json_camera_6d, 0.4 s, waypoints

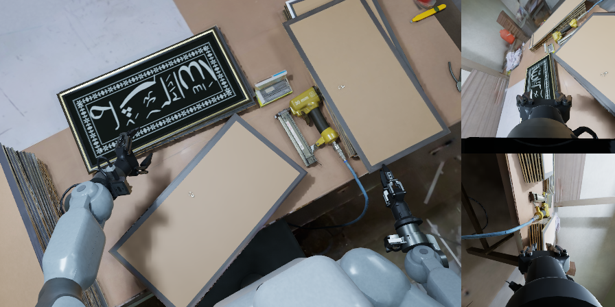R 474 52 1303, -18 -83 52, -10 -52 -85, 35. L -246 -34 1204, 30 -55 78, 32 83 46, 89. Camera 1363, 0 -23 -97
{"right": {"position": [0.474, 0.052, 1.303], "rotation": [-0.980, 0.201, -0.009, -0.097, -0.516, -0.851], "gripper": 0.035}, "left": {"position": [-0.246, -0.034, 1.204], "rotation": [0.900, -0.110, -0.422, 0.317, 0.828, 0.463], "gripper": 0.089}}

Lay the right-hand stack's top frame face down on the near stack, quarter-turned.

{"right": {"position": [0.431, 0.012, 1.314], "rotation": [-1.000, 0.010, -0.003, 0.001, -0.227, -0.974], "gripper": 0.034}, "left": {"position": [-0.246, -0.034, 1.204], "rotation": [0.900, -0.110, -0.421, 0.318, 0.827, 0.463], "gripper": 0.089}}
